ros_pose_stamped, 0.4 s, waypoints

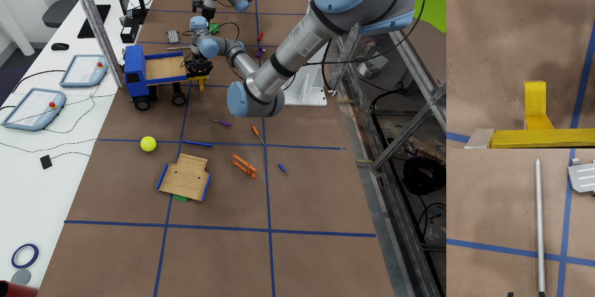R 547 -350 103, 24 6 -97, 14 -99 -3, 29. L 540 20 77, 5 -2 -100, 98 21 5, 20. Camera 379 1118 998, 2 -57 -82, -100 -3 0
right_pose: {position: {x: 0.5470, y: -0.3499, z: 0.1028}, orientation: {x: -0.989, y: -0.069, z: -0.125, w: 0.022}}
right_gripper: {position: 0.0286}
left_pose: {position: {x: 0.5397, y: 0.0199, z: 0.0766}, orientation: {x: 0.628, y: 0.778, z: 0.009, w: 0.026}}
left_gripper: {position: 0.0204}

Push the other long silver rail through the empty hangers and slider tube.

right_pose: {position: {x: 0.5567, y: -0.3723, z: 0.0971}, orientation: {x: -0.990, y: -0.067, z: -0.123, w: 0.008}}
right_gripper: {position: 0.0290}
left_pose: {position: {x: 0.5396, y: 0.0201, z: 0.0767}, orientation: {x: 0.628, y: 0.778, z: 0.009, w: 0.026}}
left_gripper: {position: 0.0000}
